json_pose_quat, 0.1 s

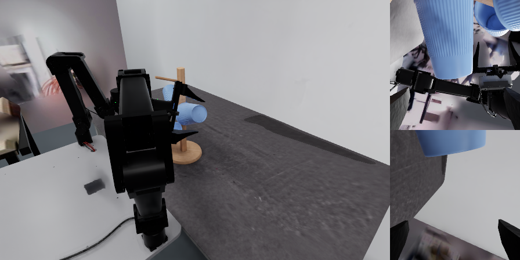R 218 -237 274, 88 -36 -31, 38 14 91, 87. L 181 60 152, 7 -100 2, 29 4 96, 88. Camera -140 -642 554, 56 65 -52, 76 -65 0
{"right": {"position": [0.218, -0.237, 0.274], "rotation": [0.528, 0.603, 0.540, 0.255], "gripper": 0.087}, "left": {"position": [0.181, 0.060, 0.152], "rotation": [0.711, 0.687, 0.129, -0.081], "gripper": 0.088}}

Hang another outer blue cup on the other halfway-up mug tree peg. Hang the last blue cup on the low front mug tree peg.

{"done": true}
